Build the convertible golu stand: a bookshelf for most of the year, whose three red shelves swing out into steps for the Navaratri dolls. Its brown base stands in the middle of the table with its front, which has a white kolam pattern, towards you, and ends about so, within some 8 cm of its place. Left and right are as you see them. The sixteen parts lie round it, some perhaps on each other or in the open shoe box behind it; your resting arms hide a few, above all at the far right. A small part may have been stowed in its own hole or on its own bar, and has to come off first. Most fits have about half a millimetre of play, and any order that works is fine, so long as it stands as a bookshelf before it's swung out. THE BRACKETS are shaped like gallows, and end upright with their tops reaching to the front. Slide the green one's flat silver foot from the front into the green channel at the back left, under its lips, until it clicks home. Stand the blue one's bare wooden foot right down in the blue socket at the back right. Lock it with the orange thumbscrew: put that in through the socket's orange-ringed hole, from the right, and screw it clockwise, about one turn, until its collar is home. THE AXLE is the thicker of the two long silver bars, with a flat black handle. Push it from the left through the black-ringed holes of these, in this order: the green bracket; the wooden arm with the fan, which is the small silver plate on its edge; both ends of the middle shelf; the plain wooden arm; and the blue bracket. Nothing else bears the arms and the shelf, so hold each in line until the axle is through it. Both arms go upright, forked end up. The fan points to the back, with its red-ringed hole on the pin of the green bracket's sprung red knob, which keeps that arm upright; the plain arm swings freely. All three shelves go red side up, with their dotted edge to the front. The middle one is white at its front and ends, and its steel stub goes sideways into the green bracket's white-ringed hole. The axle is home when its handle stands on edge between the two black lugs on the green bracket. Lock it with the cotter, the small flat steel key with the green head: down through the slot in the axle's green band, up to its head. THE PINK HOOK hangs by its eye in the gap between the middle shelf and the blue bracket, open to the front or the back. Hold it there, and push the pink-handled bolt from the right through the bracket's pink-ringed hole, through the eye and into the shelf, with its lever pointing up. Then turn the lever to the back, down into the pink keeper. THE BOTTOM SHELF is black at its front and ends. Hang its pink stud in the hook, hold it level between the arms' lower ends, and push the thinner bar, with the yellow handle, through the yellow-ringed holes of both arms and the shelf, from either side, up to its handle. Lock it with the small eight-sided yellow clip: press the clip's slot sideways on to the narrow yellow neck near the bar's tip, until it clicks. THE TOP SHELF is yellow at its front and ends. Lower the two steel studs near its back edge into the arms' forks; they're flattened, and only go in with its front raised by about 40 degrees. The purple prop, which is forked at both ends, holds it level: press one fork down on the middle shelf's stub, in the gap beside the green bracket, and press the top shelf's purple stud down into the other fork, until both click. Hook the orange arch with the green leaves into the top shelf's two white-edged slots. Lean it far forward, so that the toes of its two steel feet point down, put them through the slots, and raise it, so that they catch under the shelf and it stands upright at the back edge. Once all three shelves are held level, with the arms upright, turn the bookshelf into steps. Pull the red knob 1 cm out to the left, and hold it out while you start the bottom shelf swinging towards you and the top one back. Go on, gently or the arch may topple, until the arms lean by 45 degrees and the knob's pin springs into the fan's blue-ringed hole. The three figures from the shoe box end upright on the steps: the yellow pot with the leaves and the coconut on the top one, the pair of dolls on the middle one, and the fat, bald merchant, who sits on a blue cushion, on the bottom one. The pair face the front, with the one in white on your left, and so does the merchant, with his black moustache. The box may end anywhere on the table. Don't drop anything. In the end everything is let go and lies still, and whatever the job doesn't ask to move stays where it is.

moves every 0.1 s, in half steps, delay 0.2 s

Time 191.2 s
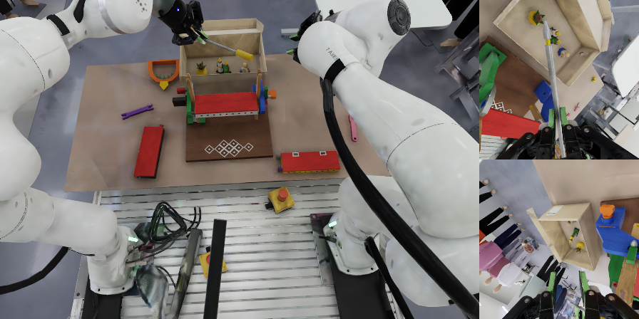C564 R537652418458571556478552418036e580602265 L473656428546586524545455577008e396593303

L561534527504484493493
L554532526502486494493
L536520519501492496493
L526514516500494497493
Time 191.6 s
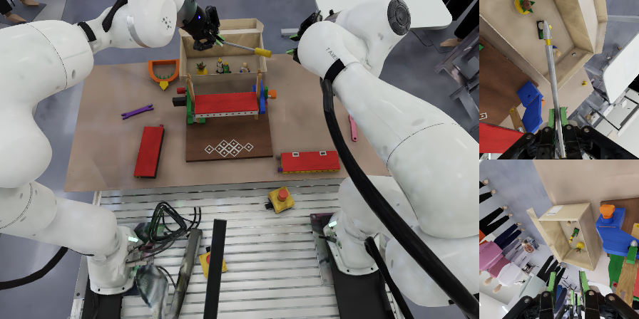C564 R537652418458571556478552418036e580602265 L485663433548583530534451580008e398595309

L525512513501492498493
L533516514503494497493
L527516515503494497493
L515510513
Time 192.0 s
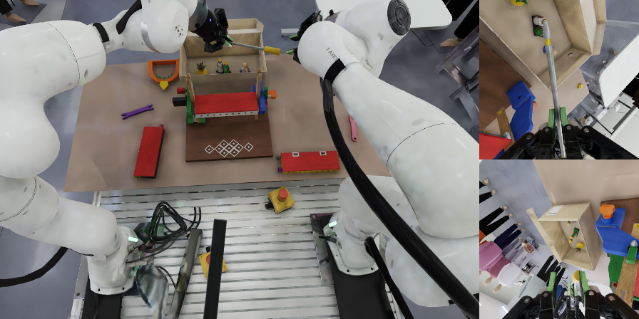C564 R537652418458571556478552418036e580602265 L492667435548581533528450582008e400596314

L514506509500496500493
L515506507
L514508509500496497493
L514508509
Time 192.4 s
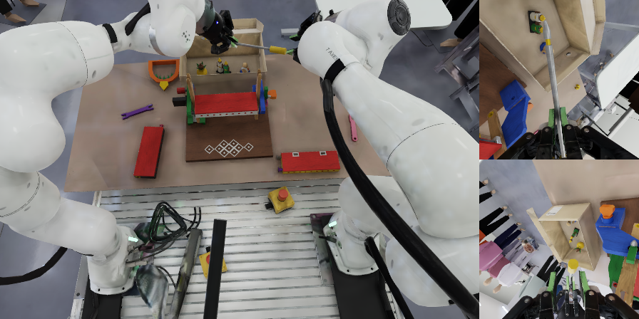C564 R537652418458571556478552418036e580602265 L495669437547581535526449582008e401597317

L514508509
L508504506
L503500505
hold
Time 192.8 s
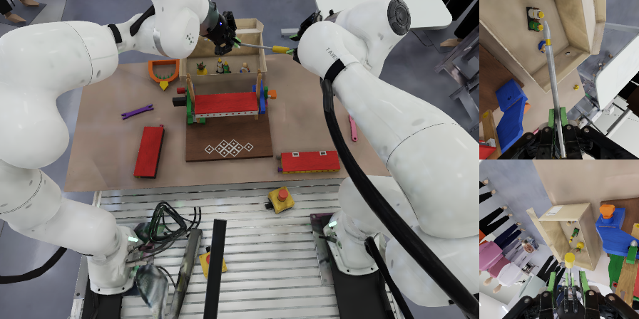C564 R537652418458571556478552418036e580602265 L497670438548580536524449583008e402598319

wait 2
R490518512
R482534524500502500500
R483536527
R486524523
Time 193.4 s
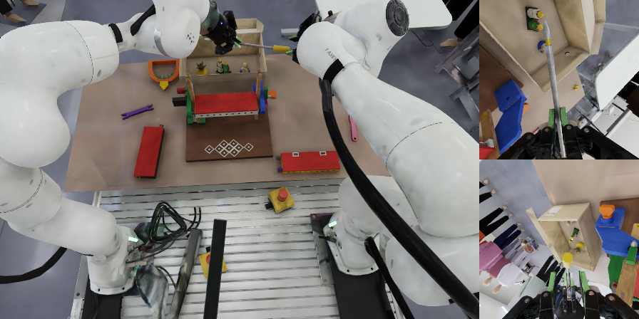C564 R536654418458571556478552418036e580602266 L498670438548580536524449583008e402598319

R487514515
R486518517
R490518518
R493508512
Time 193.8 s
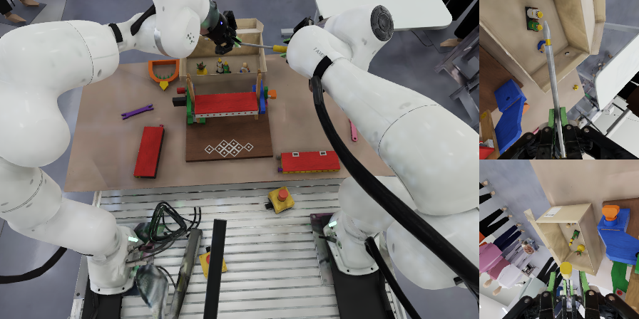C564 R533660422459571557477552418036e580599272 L498670438548580536524449583008e402598319

R495506509
R492508509
R491512514
R491512514
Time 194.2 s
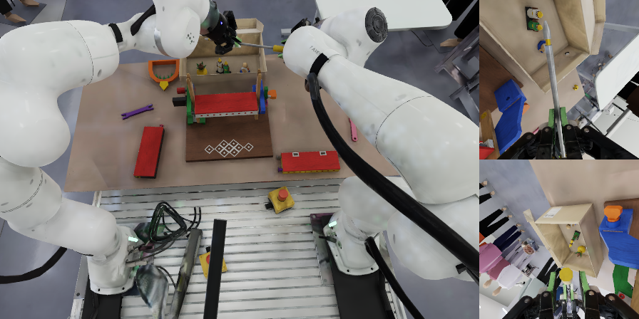C564 R532662424459571557477552418036e580597275 L498670438548580536524449583008e402598319

R494506510
R498502506500502500464
R497500503500502500464
R500500503500500500467
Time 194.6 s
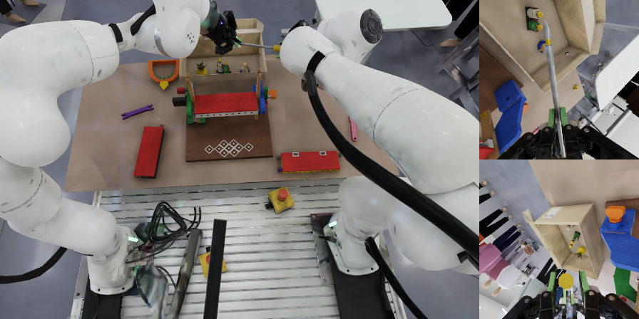C564 R531664425459571557477552418035e580596278 L498670438548580536524449583008e402598319

R500500503500500500477
R500500503500500500482
R500500503500500500482
R500500503500500500482
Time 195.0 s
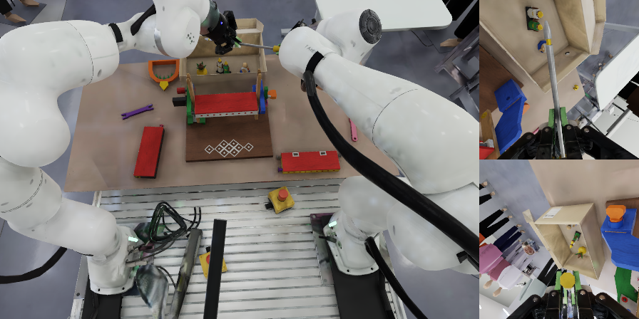C564 R530664426459571557477552418019e580596278 L498670438548580536524449583008e402598319

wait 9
L501498498
L501498498500500500514
L501500498500500500512
L501500498500500500512
R497500497
R497498497
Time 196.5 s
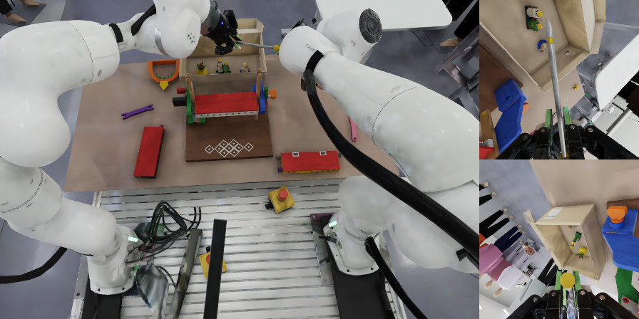C564 R531664426459571557476552418019e579596279 L498670438548580536524449583018e402598319

hold
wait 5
L490484494
L480468486
L474458478
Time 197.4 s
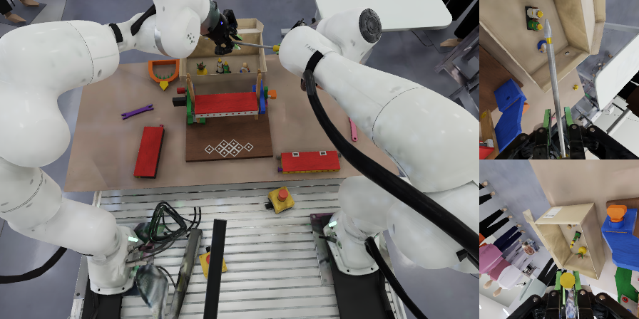C564 R530664426459571557477552418019e579596279 L498670438548580536523449583020e402598318

L475460477
R526512506496498502490 L486480488
R554524511492494504490 L495496496
R568530518491492505490 L503506503
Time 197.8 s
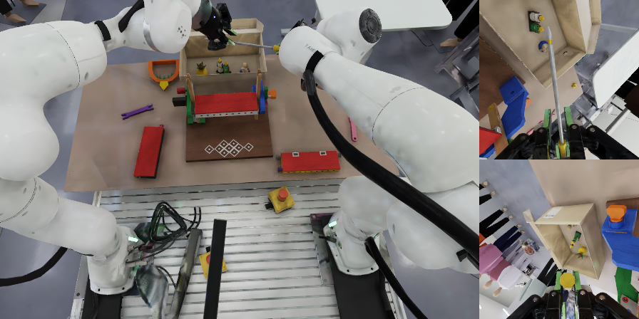C564 R531664426459571557476552418019e580596279 L493662435548580536523449583020e400596312

R561526520491492505490 L503502503
R557524519492492504490
R561524517492492504490
R564528520491492505490
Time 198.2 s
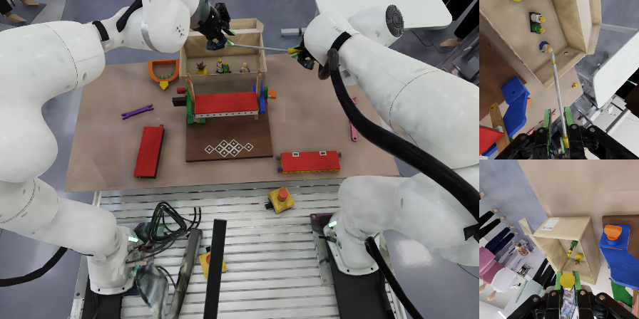C564 R544670429454574550479545414019e583594284 L492662435548580536523449583020e400596312

R563528518491492505490
R563526521492494504490
R563526518492494504490
R561526517490492502490
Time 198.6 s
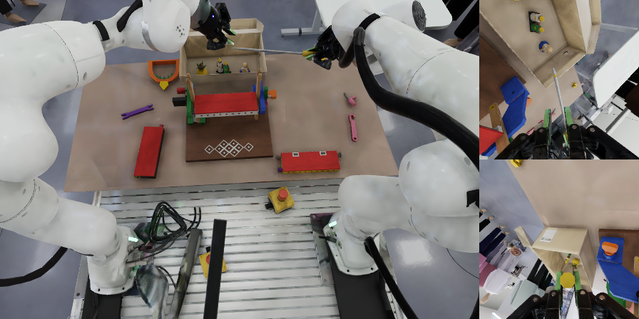C564 R558675432449575543481539410019e586591292 L493662435548580536523449583020e400596312

R564526520490492502490
R565526523490492502490
R563528521492492504490
R566528518491492505490
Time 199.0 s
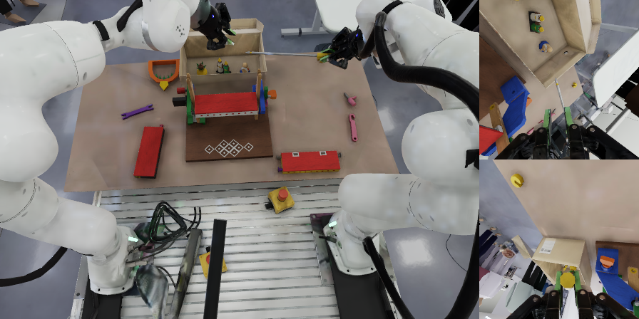C564 R571681435446576535485533407019e589590301 L493662435548580536524449583020e400596312

R566528518491494505490
R563528518490492502490
R561528520490492502490
R560530522491492505490
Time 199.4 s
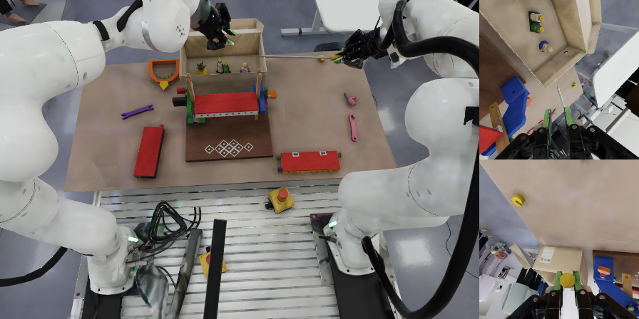C564 R584686438442576528488526404019e593590313 L493662435548580536524449583020e400596312

R562536523491492505490
R559540523489492504490
R542548527489492504490
R531554531489492504490
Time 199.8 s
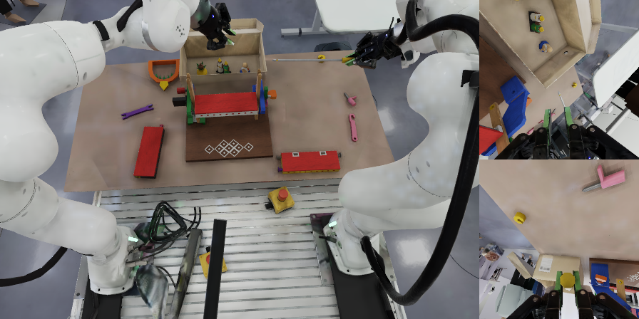C564 R596693441438576520492519402019e598593326 L493662435548580536524449583020e400596312

R524562530489490504490
R513562532489492504490
R502562533491492505490
R493564533492492504490
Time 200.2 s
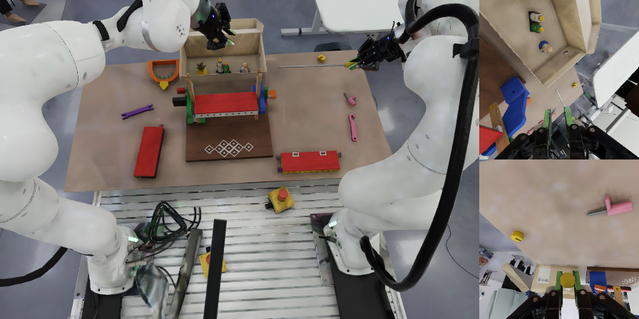C564 R602704447435576510497511401019e603599341 L493662435548580536524449583020e400596312

R490566534492492504490
R494560529492494504490
R495550525492494504490
R496538520493496502490
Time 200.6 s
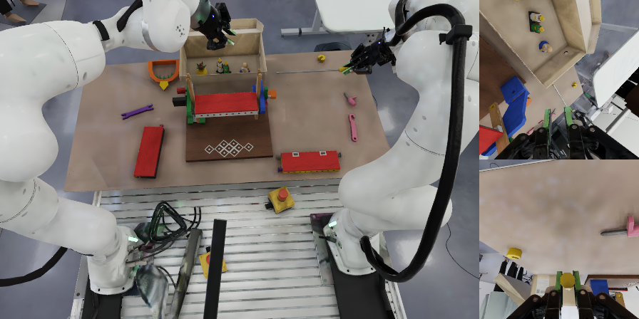C564 R600717453433574502502505400019e607607354 L493662435548580536524449583020e400596312

R497532516
R498530509
R499526507500498500490
R499522507
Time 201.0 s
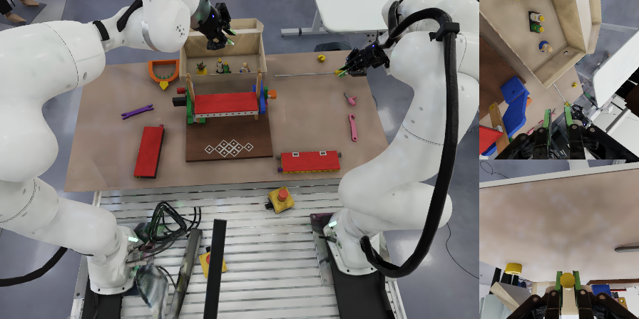C564 R599725456431573498504501400019e608613361 L493662435548580536524449583020e400596312

R499518507
R499514504
R499514504
R500516503
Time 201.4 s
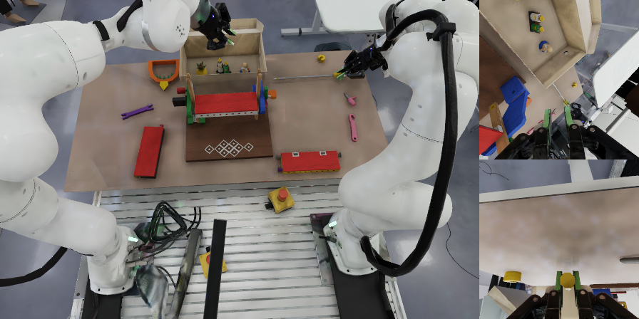C564 R599728456431573497505501400019e609615363 L493662435548580536524449583020e400596312

R502520504
R502512504
R500506503
hold
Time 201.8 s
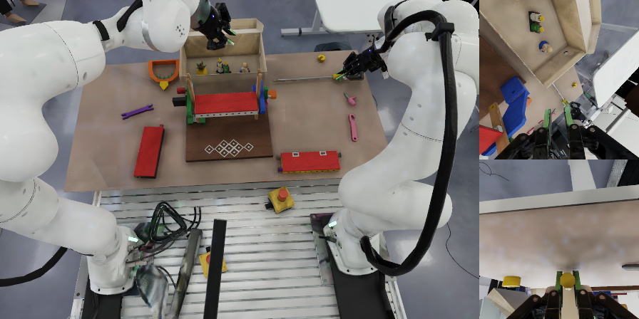C564 R599731456431573497505501400019e609616364 L493662435548580536524449583020e400596312

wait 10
R500498500
R500498500500500500514
R500498500500500500512
R500498500500500500512
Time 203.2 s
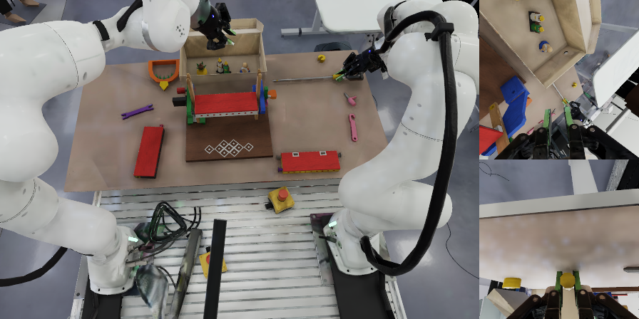C564 R599731457431573497505501400019e609617365 L493662435548580536524449583020e400596312

R501498498500500500505
hold
hold
hold
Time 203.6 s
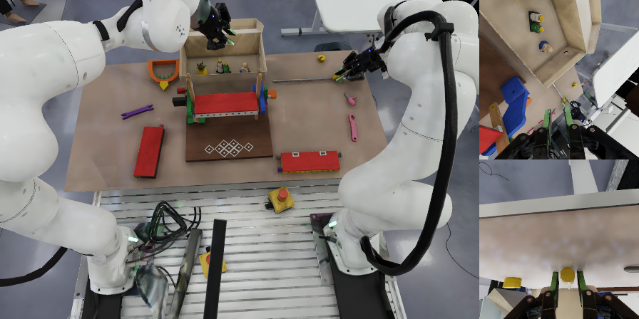C564 R599731457431573497505501400030e609616364 L493662435548580536524449583020e400596312

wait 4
R518478500
R537454500
R537442484504484495500
R523454470506470492500
R504474464508464491500
R501480464508466491500
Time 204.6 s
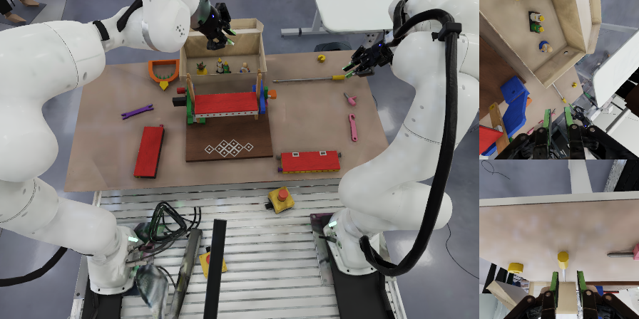C564 R605722454433574494513503401030e610614361 L493662435548580536524449583020e400596312

R504480461508466491500
R502480460509466489500
R501480462509464489505
R502482460509464489505
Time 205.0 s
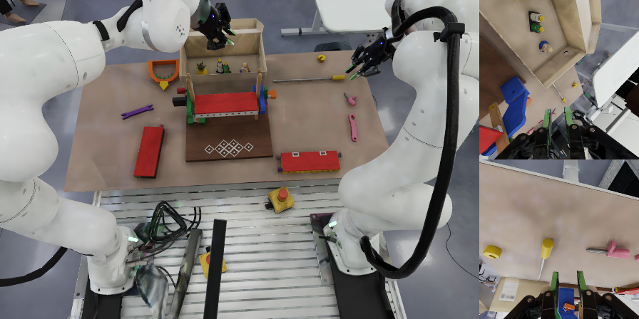C564 R606718447441579483538508408030e608610358 L493662435548580536524449583020e400596312

R501480462508466491500
R501480462508466491500
R501484462509466489500
R501490462509466489500
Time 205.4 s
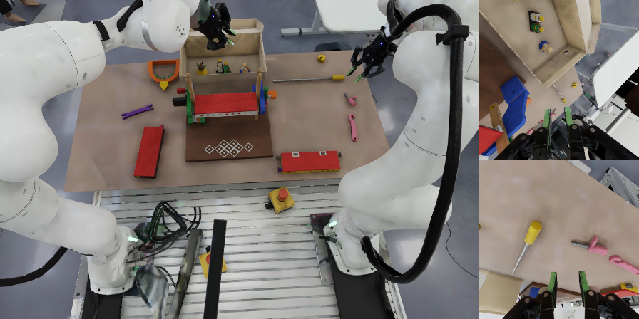C564 R606713439453584474561510422035e604605353 L493662435548580536524449583020e400596312

R502502460511466491500
R502512460511464491500
R502516460511464491505
R499516460509466489505
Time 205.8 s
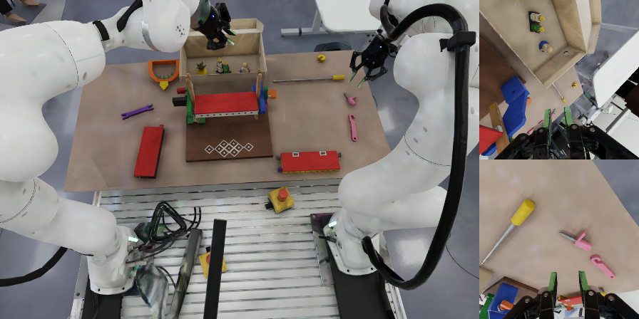C564 R606712431466589470580510441035e601600346 L493662435548580536524449583020e400596312

R502514460509466489505
R503516459509466489500
R501514462509468492500
R502510470508474494500
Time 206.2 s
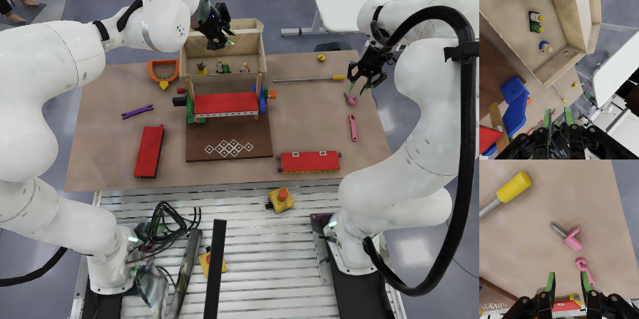C564 R606715423481593468593507465041e598597339 L493662435548580536524449583020e400596312

R504508477508480494500
R502506488504490495500
R499506489503492497500
R502504491503490497500
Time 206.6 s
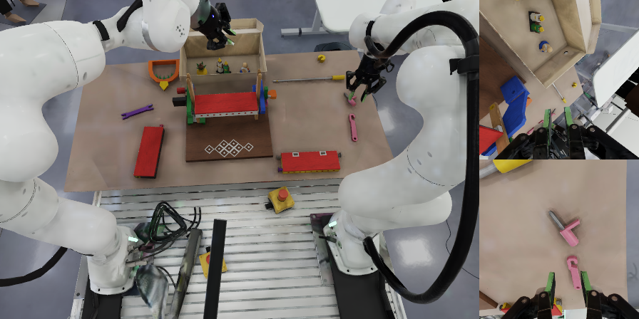C564 R606717417491595471598504482041e596594332 L493662435548580536524449583020e400596312

R500506487504486495500
R500504484504488495500
R500504487504488495500
R503504490504490498500
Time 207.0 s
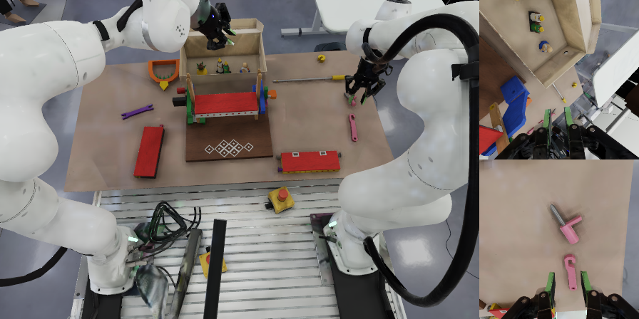C564 R606718414495596472599502490041e595593330 L493662435548580536524449583020e400596312

R501502496
hold
hold
hold
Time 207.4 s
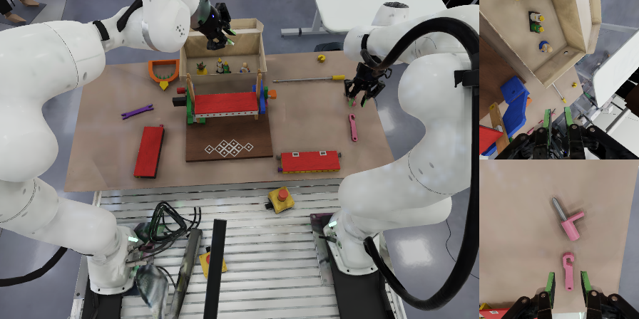C564 R606718412498596474600501496041e595593327 L493662435548580536524449583020e400596312

R501522498
R502540494501502498500
R502546494
R501532496
R501522496
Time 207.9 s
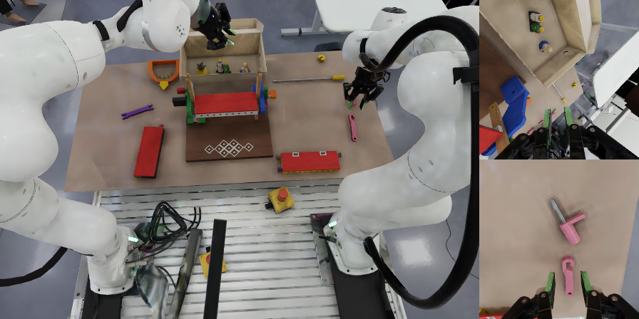C564 R607723411498597474600500495041e595593329 L493662435548580536524449583020e400596312

R501524496
R503522497
R503512500
R501510498
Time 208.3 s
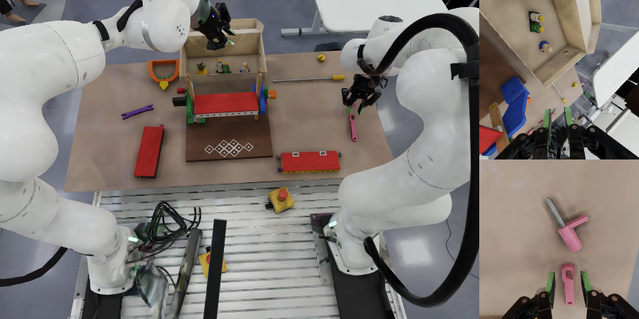C564 R607728410498597474600500495041e595594331 L493662435548580536524449583020e400596312

R500514497
R500518497
R500516497
R500510500500502500460
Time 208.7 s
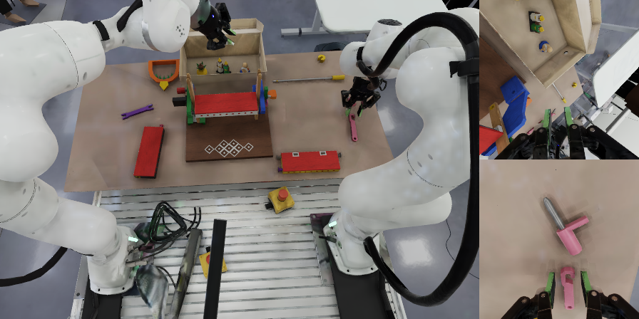C564 R607730410498597474600500495041e595594332 L493662435548580536524449583020e400596312

R500504500500502500460
R499502502500502500462
R499502502500500500472
R499502502500500500479
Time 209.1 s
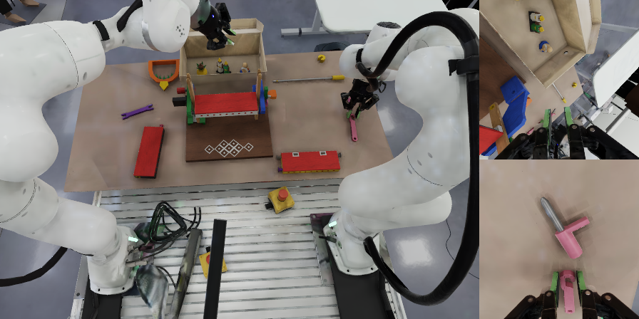C564 R607732409498597474600500494025e596594333 L493662435548580536524449583020e400596312

R499502502500500500479
R499500502500500500479
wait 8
R493460496496504502490
R485420490492506506490
R464418481484512513490
R451450472477518518490
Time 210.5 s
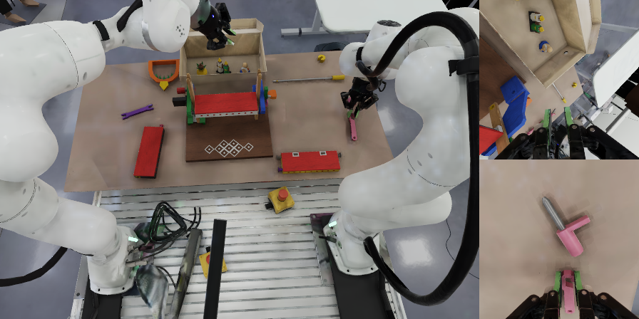C564 R606728409497596473600501492021e595594332 L493662435548580536524449583020e400596312

R444486474473520519490
R444482479476520519490
R445472475476520519490
R446474474475520518490
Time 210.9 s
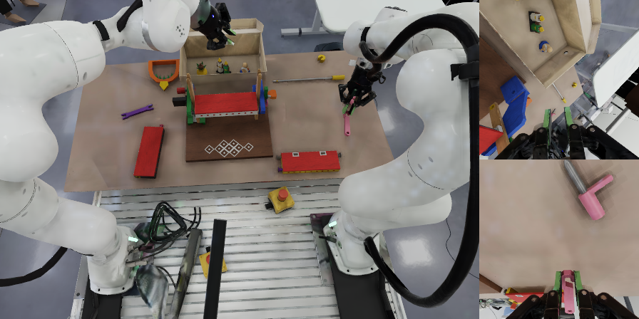C564 R596719404481589459597511478021e595594331 L493662435548580536524449583020e400596312

R447478476475520518490
R445478478476520519490
R445474475476520519490
R447474476476520519490
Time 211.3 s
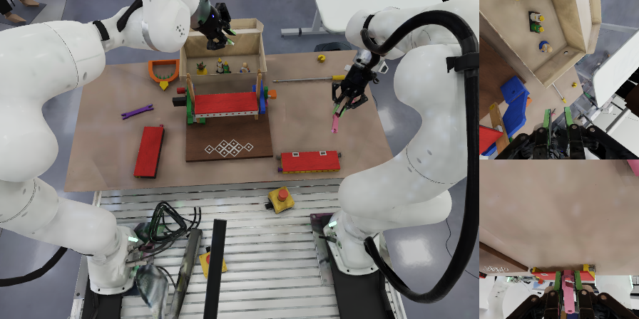C564 R584714399463577449590518461021e596595335 L493662435548580536524449583020e400596312

R445476478476520519490
R447478476475522518490
R448476475475522518490
R448476475476520519490
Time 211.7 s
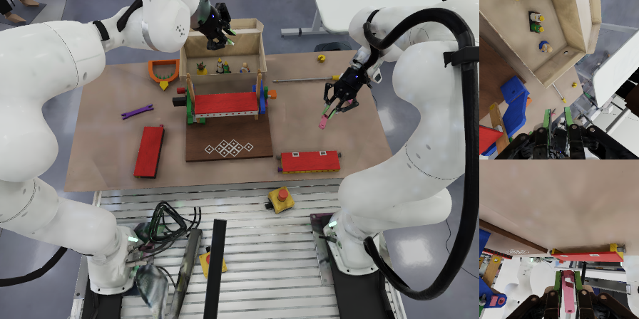C564 R572710394445561443581521445021e597596338 L493662435548580536524449583020e400596312

R445476475476520519490
R445476475476520519490
R445476475476520519490
R447476476476522519490
